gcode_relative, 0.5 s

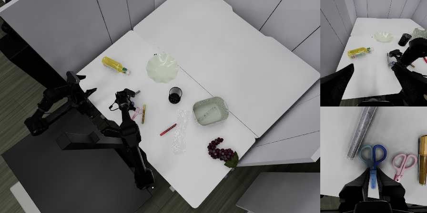R 190 122 13, -2 -4 -100, 41 -91 2, 16. L 100 308 250, 85 -2 -53, 0 -100 3, 100. Camera 77 -315 1392, 20 21 -96, 75 -66 1

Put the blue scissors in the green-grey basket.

T1 G91 G1 X0.0 Y-0.7 Z42.5 A3.2 B-1.6 C-0.1 S1.8
